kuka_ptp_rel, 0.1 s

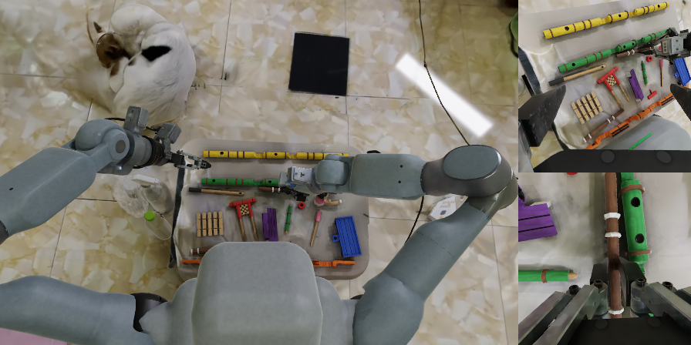R joints 45 50 -113 111 66 -23 -9, 410 -104 20, 16 32 -93, 98 -12 13, 11. L joints -101 -43 141 -118 -144 40 7, 405 153 278, 18 -50 -85, -35 -84 42, 101. Camera -4 -2 1285, 35 -1 -94, -1 -100 0

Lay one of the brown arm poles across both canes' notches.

R: PTP_REL {A1 1.43, A2 -0.61, A3 0.57, A4 1.00, A5 1.69, A6 -1.51, A7 -0.04}
R: GRIP(0.0)
